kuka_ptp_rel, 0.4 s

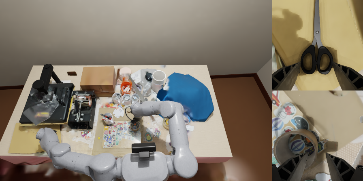R joints 9 -91 -52 -77 140 42 -15, 403 10 65, 0 0 -100, 71 -71 0, 32. L joints 39 -21 5 -30 -152 38 26, 282 720 25, 8 24 -97, 95 -31 0, 58. Camera -90 34 1391, 52 -2 -86, -5 -100 -1

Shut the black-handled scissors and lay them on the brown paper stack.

R: PTP_REL {A1 -2.80, A2 -1.68, A3 -1.93, A4 2.96, A5 -0.80, A6 -1.52, A7 1.65}
R: GRIP(31.9)
L: GRIP(18.1)
